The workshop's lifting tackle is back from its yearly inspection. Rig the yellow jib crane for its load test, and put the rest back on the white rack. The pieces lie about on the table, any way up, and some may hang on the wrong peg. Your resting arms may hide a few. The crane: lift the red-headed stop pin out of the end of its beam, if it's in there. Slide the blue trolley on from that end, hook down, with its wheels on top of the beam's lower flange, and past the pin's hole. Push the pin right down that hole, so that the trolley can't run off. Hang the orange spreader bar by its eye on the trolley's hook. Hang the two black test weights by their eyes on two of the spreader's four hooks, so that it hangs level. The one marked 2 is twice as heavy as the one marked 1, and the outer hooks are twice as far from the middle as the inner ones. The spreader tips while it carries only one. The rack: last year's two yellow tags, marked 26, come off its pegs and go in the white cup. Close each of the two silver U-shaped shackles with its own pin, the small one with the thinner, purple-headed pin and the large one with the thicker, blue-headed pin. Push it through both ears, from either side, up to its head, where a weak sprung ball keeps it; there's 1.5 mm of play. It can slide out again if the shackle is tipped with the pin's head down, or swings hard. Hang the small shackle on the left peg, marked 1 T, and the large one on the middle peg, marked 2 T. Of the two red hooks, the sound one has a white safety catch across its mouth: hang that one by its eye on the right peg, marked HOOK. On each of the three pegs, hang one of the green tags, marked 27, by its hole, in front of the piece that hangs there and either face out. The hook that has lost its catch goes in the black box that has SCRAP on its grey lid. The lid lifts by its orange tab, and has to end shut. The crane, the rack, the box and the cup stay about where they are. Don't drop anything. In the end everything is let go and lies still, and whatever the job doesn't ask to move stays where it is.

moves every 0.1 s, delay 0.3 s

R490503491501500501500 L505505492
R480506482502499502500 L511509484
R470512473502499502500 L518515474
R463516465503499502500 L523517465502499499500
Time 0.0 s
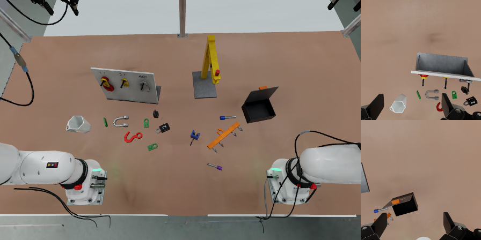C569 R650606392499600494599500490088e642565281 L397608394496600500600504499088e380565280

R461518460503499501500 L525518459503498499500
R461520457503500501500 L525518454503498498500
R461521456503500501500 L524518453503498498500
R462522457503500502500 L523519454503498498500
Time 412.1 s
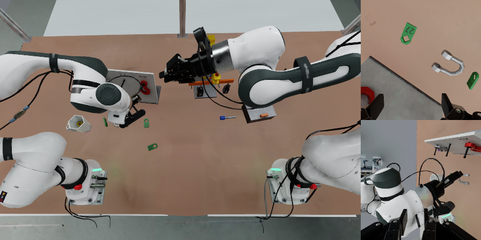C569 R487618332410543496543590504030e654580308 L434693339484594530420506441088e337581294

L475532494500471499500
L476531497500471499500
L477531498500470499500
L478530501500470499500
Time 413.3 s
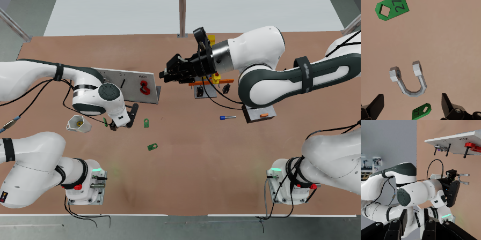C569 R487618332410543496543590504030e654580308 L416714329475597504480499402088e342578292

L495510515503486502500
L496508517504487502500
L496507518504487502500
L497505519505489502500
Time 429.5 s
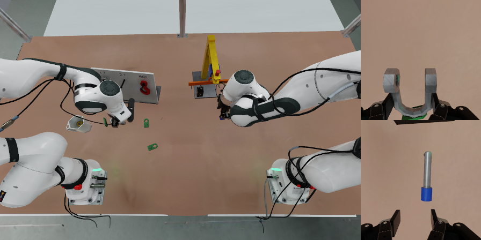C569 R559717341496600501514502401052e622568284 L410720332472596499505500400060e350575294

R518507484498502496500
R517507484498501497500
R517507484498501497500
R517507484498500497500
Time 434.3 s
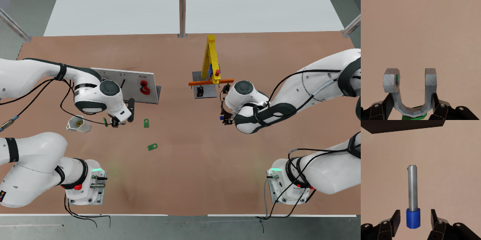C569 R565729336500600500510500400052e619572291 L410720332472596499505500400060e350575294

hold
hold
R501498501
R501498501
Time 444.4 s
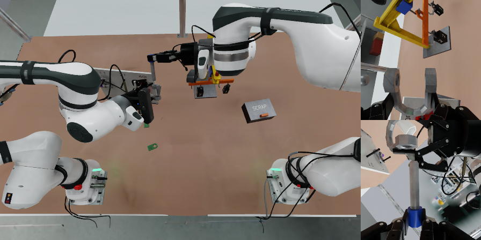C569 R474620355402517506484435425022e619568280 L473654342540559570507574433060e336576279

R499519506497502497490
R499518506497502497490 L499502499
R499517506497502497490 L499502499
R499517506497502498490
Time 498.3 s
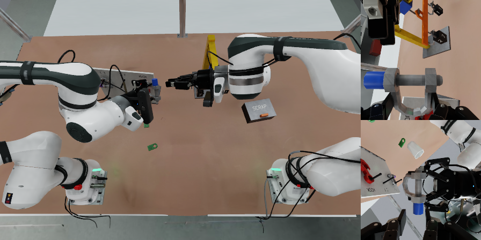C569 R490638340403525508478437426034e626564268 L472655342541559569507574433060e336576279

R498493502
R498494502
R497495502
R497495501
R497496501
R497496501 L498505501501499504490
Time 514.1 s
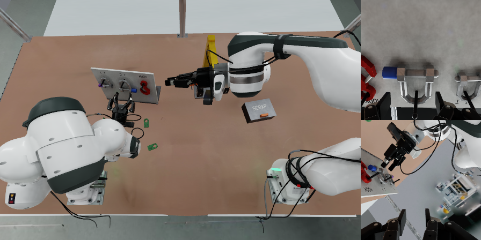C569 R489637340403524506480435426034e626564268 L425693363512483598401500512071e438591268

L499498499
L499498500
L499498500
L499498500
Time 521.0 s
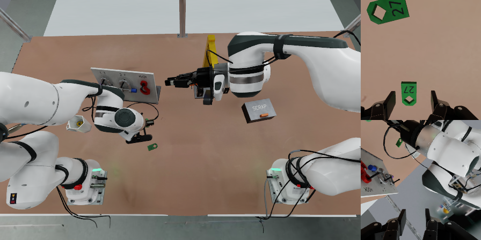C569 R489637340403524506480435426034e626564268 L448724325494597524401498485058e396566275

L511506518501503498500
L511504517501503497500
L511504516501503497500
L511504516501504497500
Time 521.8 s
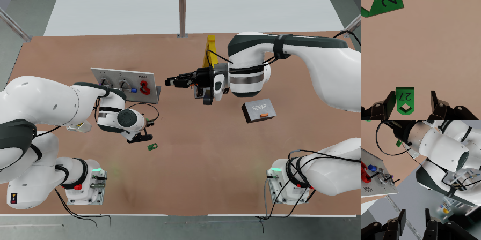C569 R489637340403524506480435426034e626564268 L448730327494597524401498484058e406569276

L512499512501504498500
L513498512501504497500
L513498512501504497500
L512498512501504498500
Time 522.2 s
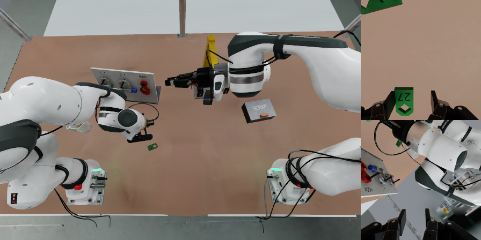C569 R489637340403524506480435426034e626564268 L447731327493597524401497484058e407570276

L512498512501504498500
L511498512501504498500
L512498512501504498500
L511498512501504498500
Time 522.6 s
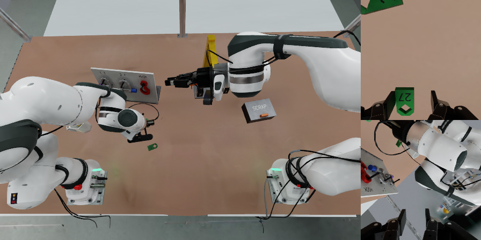C569 R489637340403524506480435426034e626564268 L448731327494597524401498485058e407570276

L511498512501504498500
L511498512501504498500
L511498512501504498500
L512498512501504498500
L510498510501503498500
L507499507
L505500504
L504500503
L504500503
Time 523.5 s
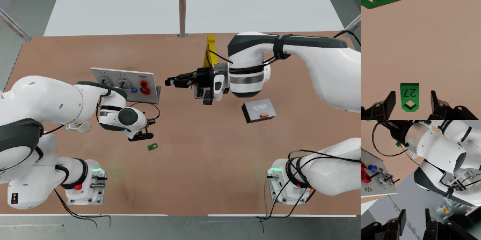C569 R489637340403524506480435426034e626564268 L450730330495597525401499486058e408570276

L504499503
L504499503
L504499503
L504499503
L504499503
L503499503
L502500502
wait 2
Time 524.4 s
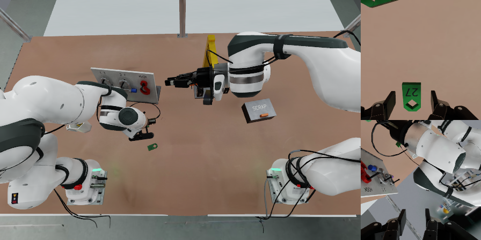C569 R489637340403524506480435426034e626564268 L450730330496597525401500486058e408570276

hold
L500500500500501500460
L500500501500501500460
L500496501500501500460
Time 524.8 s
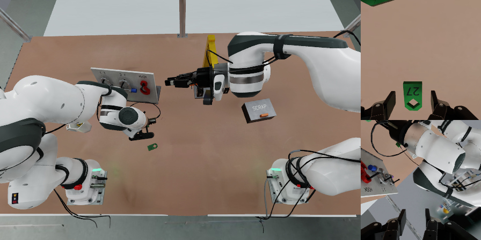C569 R489637340403524506480435426034e626564268 L451730330496597525401500487058e408571277

L500491500500500500460
L500481500500500500471
L499471499500500500472
L498465498500500500472
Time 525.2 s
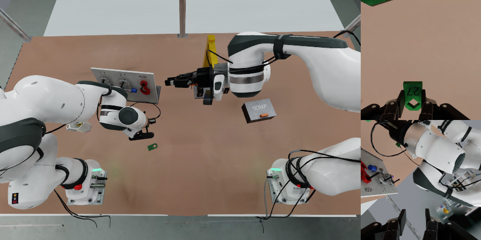C569 R489637340403524506480435426034e626564268 L451730331497597525401500488028e407570277

L498462496
L497469494
L495478491
L493487489
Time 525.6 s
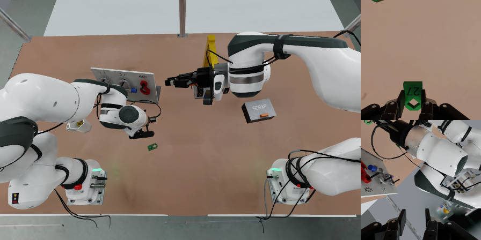C569 R489637340403524506480435426034e626564268 L452725332496596527401499489028e403569276

L492493488
L492495488
L493495489
L493494490
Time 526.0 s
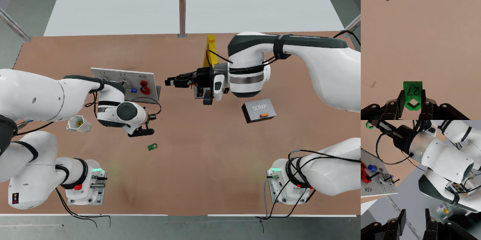C569 R489637340403524506480435426034e626564268 L452721333497596527401500489028e397567276

L493494490
L493494490
L493494490
L493494490
L493494490
L495494491
L497493493
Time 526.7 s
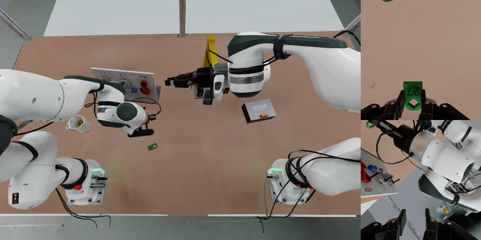C569 R489637340403524506480435426034e626564268 L452721333497596527401500489028e397567276

L499494496
L500496498
L500498499
hold
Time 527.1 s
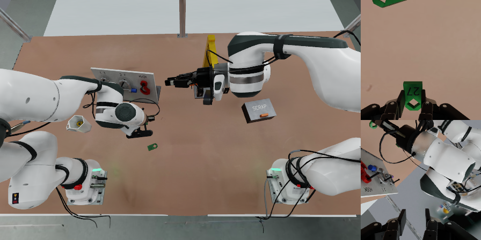C569 R489637340403524506480435426034e626564268 L451720331496597526401499488028e395566275

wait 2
L502489501503499500490
L503480502505500501490
L505463505513501501490
L508448509520502501490
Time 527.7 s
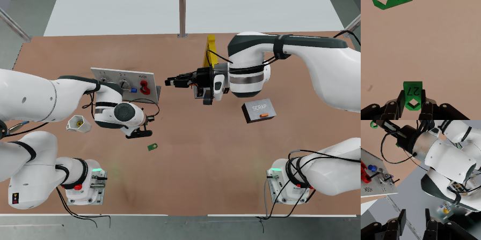C569 R489637340403524506480435426034e626564268 L450720330496597526401499488028e392565275

L510443512525502500490
L510444514526503499490
L508453514527503499490
L505463514526504499490
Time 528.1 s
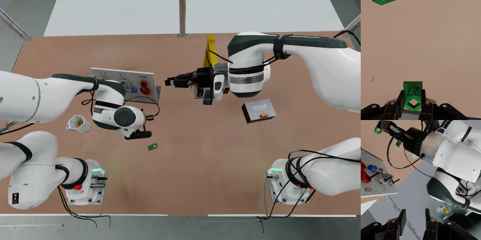C569 R489637340403524506480435426034e626564268 L450709332493592539401497490028e383564273

L504473514526504499490
L505478514526505499490
L505483514526505499490
L506485514527506498490
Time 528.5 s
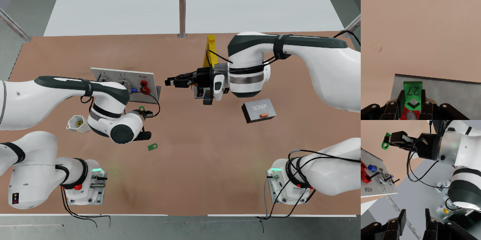C569 R489637340403524506480435426034e626564268 L451696337493578562400498493028e373563270

L508488514527507498490
L509492513526507498490
L511497512526508498490
L513500512526508498490
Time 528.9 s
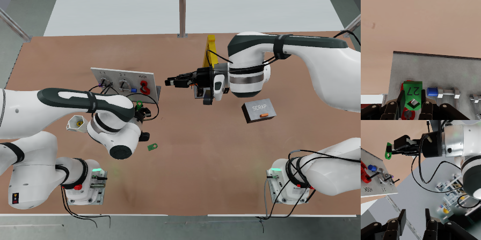C569 R489637340403524506480435426034e626564268 L449690341495559581400498496028e374563268

L514503512526509498490
L516505511525509499490
L517507511525510498490
L518507510525511498490
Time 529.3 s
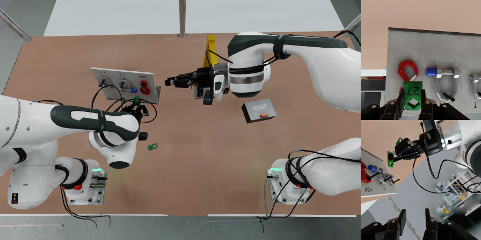C569 R489637340403524506480435426034e626564268 L447686346499536593400499499028e381563268

L519509508522511498490
L521511506519510498490
L523511505515510498490
L525510505513510498490
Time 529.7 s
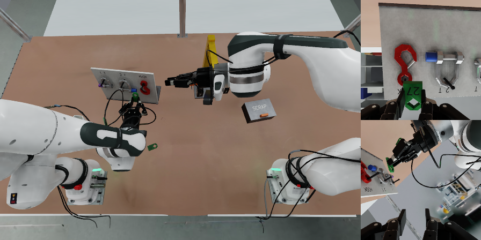C569 R489637340403524506480435426034e626564268 L445683349502511599400499503028e397566267

L524511507508509498490
L523511509504508498490
L523511510501507497490
L521510509500506497490
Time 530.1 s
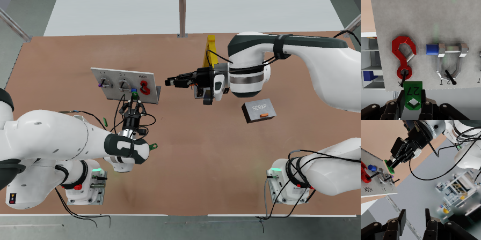C569 R489637340403524506480435426034e626564268 L446683351506497600400498506028e410570267

L518509511500505497490
L517510512500505498490
L516511511499505498490
L516512511499505498490
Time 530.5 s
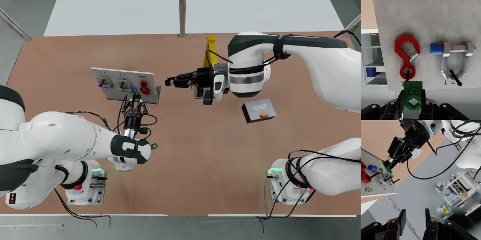C569 R489637340403524506480435426034e626564268 L447683352507495600400498507028e413571267

L516513510499506498490
L516514508499506499490
L516514507499506499490
L516514505499505499490
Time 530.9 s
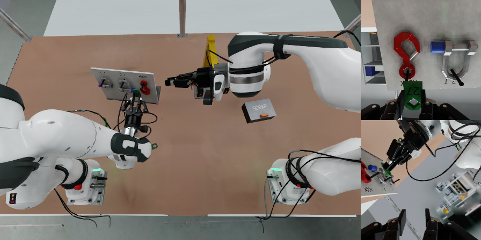C569 R489637340403524506480435426034e626564268 L448682354507494600400499507028e413571267

L516514505499505499490
L516514505498505498490
L516514505498505498490
L516514505498505499490
L516515505498505499490
L515515504498505499490
L515515504498505499490
L515515504498505499490
L515515504498505499490
L515515504498505499490
L513513504499505498490
L509510504499503499490
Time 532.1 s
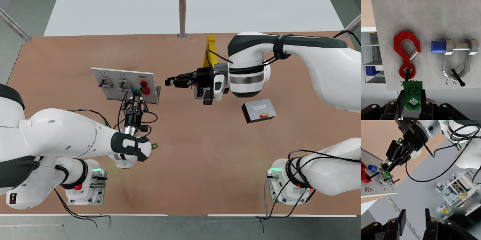C569 R489637340403524506480435426034e626564268 L448682355507494600400498507028e413572268

L505507502
L504504501
L503502500
L503501499
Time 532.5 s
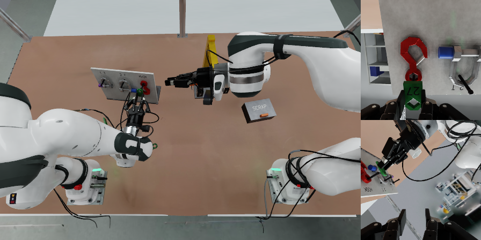C569 R489637340403524506480435426034e626564268 L451685356511495599401499511028e416573268

L502501499
L502501499
L502501499
L502501499
L502500499
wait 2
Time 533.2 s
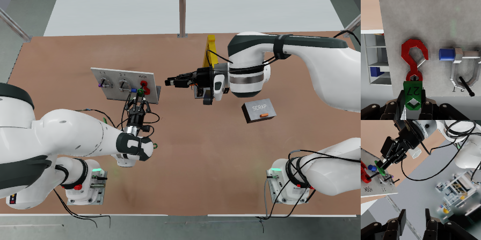C569 R489637340403524506480435426034e626564268 L451686356511495599401499511028e417573268

hold
L501500503
L502501506
L502502510
L501503514
L501505516
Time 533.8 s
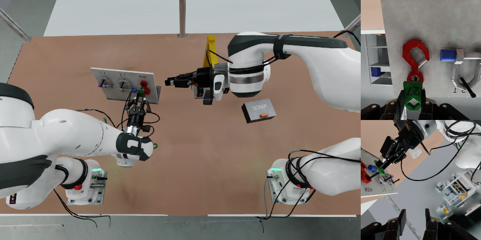C569 R489637340403524506480435426034e626564268 L452686356512496599401500512028e417573268

L501506518
L500505514
L500505513
L501505511
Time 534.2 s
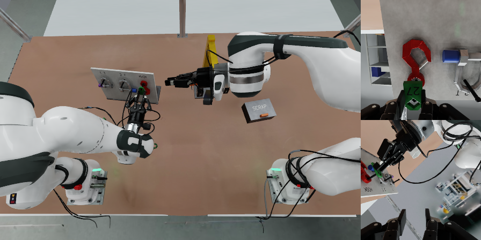C569 R489637340403524506480435426034e626564268 L452686360512496599401500512028e418574269

L501505511
L500504509
L500505509
L500506508
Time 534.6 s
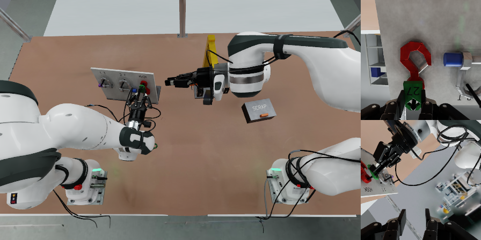C569 R489637340403524506480435426034e626564268 L453687363512496599401500512028e419575270

L500507507
L500508505
L500506504
L500505503
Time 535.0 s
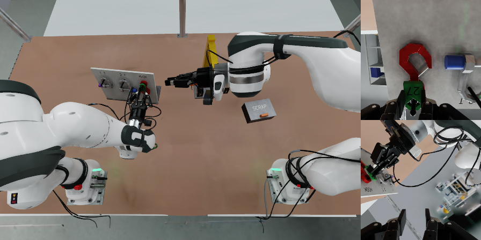C569 R489637340403524506480435426034e626564268 L453688365512496599401500512028e420576271

L500503502
L499502502
L499502502
L499502502
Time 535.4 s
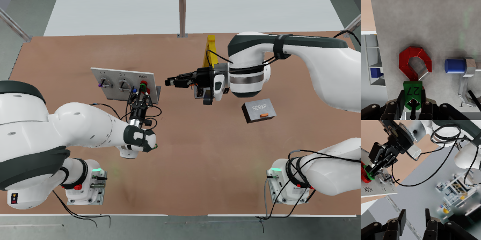C569 R489637340403524506480435426034e626564268 L453689366512496599401500512028e422577271

L499502502
L499502502
L499502502
L500501501
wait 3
